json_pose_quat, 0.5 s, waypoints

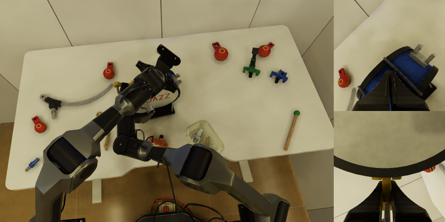R 440 102 136, 100 4 -8, -9 43 -90, 10. L 459 -20 175, 62 -11 -78, -55 -77 -33, 0. Camera -7 -15 868, 43 -3 -90, -7 -100 -1
{"right": {"position": [0.440, 0.102, 0.136], "rotation": [0.583, -0.403, 0.613, -0.350], "gripper": 0.010}, "left": {"position": [0.459, -0.020, 0.175], "rotation": [0.061, -0.883, 0.332, -0.327], "gripper": 0.000}}

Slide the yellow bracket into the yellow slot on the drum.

{"right": {"position": [0.443, 0.101, 0.136], "rotation": [0.583, -0.404, 0.612, -0.349], "gripper": 0.025}, "left": {"position": [0.453, -0.012, 0.147], "rotation": [0.074, -0.893, 0.335, -0.290]}}
